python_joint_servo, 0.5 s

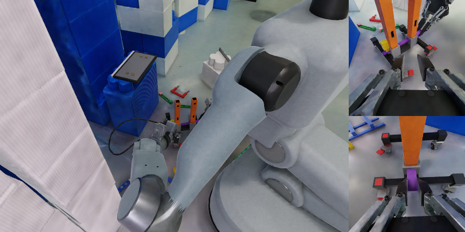R joints -64 52 -13 91 11 -16 -22, 347 -56 84, 35 61 -71, 86 -50 0, 18. L joints 66 -34 12 -91 -26 -8 33, 327 121 161, 28 -79 -55, -93 -35 4, 25. Camera -143 566 1000, 50 -44 -75, -66 -75 0
right.servo_j([-1.120, 0.900, -0.226, 1.583, 0.195, -0.271, -0.382])
right.gripper.move(0.018)
left.servo_j([1.145, -0.586, 0.204, -1.597, -0.449, -0.131, 0.576])
left.gripper.move(0.025)

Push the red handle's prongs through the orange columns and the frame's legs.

right.servo_j([-1.165, 0.813, -0.190, 1.667, 0.229, -0.271, -0.389])
right.gripper.move(0.036)
left.servo_j([1.368, -0.432, 0.177, -1.848, -0.293, -0.070, 0.176])
left.gripper.move(0.026)
